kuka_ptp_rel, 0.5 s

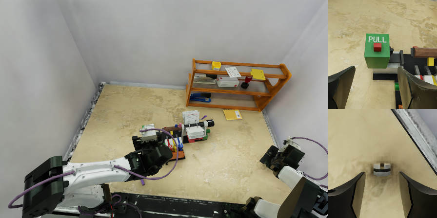R joints -31 74 24 5 2 1, 244 -473 29, 57 -42 -71, -59 -81 0, 55. L joints -62 72 36 -7 -69 -43, 260 145 149, 94 23 -27, 25 -97 3, 71. Camera -83 53 819, 62 4 -79, 8 -100 2

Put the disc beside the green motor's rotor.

R: PTP_REL {A1 0.15, A2 1.93, A3 0.49, A4 0.62, A5 0.22, A6 0.02}
L: GRIP(70.4)
